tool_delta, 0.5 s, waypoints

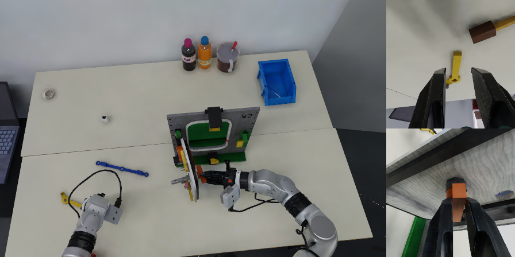R 15 831 248, -95 25 16, -14 -87 48, 11. L -362 963 186, -45 88 16, -32 1 -95, 24. Camera 1017, -2 90 44, 100 2 0

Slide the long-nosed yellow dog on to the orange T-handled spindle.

R500500500500499500489 L494505502499497500501
